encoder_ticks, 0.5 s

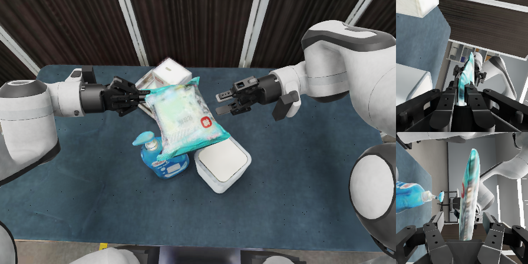R joints -16 17 11 -122 67 75 86, 443 -47 315, -36 93 -2, 3 4 100, 59. L joints 29 -4 -9 -142 -77 92 -10, 460 156 316, 19 -96 -19, 27 -13 95, 8. Camera 121 -3 892, 39 2 -92, 4 -100 -1
1865,2237,2168,661,2806,2904,3032,59,2379,2007,1942,434,1176,3098,1934,8

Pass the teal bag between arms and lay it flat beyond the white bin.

1882,2198,2185,612,2854,2937,3053,60,2379,2007,1942,434,1176,3097,1934,0
